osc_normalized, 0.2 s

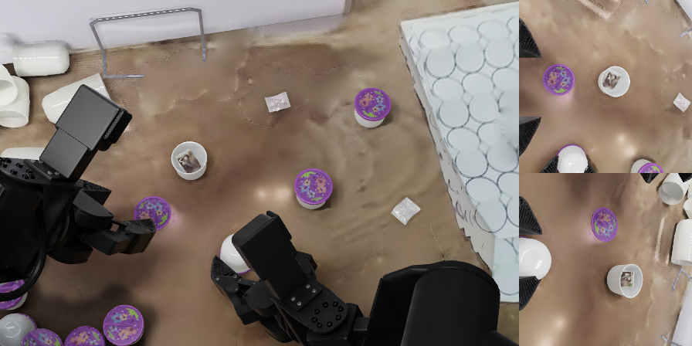R 386 39 29, 63 33 -70, 47 -88 0, 39. L 431 162 113, 29 -31 -91, -73 -69 0, 58. Camera 157 61 828, 38 -8 -92, -19 -98 0

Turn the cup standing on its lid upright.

[-0.001, -0.003, 0.122, -0.024, -0.010, 0.022, 0.30, 0.000, 0.000, 0.000, 0.000, 0.000, 0.000, -0.08]
